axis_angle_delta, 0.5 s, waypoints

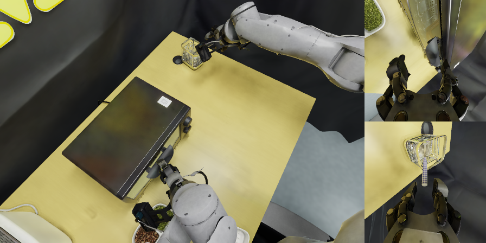R 597 -554 154, 55 -26 -79, 75 -26 61, 40. L 426 2 185, 54 -19 -82, 77 -28 57, 83. Camera 327 67 765, 25 -36 -90, -83 -56 0

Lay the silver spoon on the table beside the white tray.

right position: 1.7 -1.0 -3.1; rotation: -0.19 0.80 0.57 0.3; gripper: 3.8
left position: 0.0 0.0 0.0; rotation: 0.64 -0.76 -0.08 0.1; gripper: 8.4
